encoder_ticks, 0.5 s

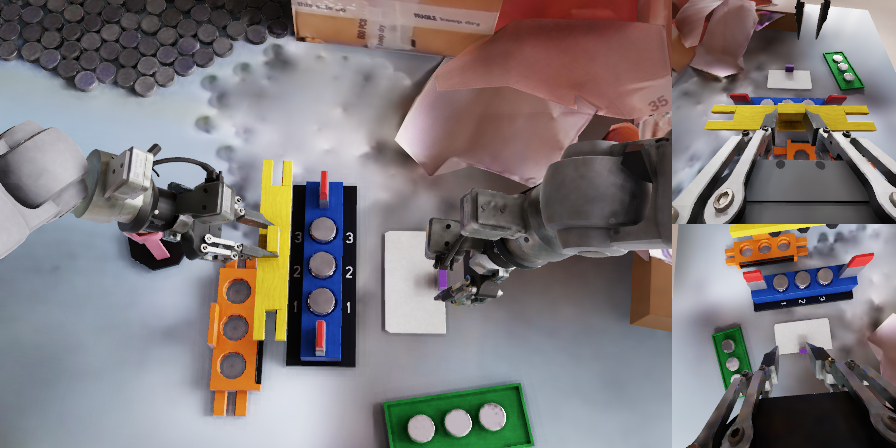R joints -106 -46 49 126 81 -22 -12, 328 -132 133, 7 33 -94, 98 -22 0, 42. L joints 138 47 -75 -90 -65 -15 49, 420 67 141, -18 -74 -65, -97 22 1, 34. Camera 118 44 1002, 34 -7 -94, -20 -98 0
840,1526,2608,3487,2967,1798,1916,42,3614,2581,1198,1029,1314,1876,2603,34

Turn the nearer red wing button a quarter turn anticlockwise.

840,1526,2608,3487,2967,1798,1916,42,3638,2593,1191,1045,1314,1859,2595,0
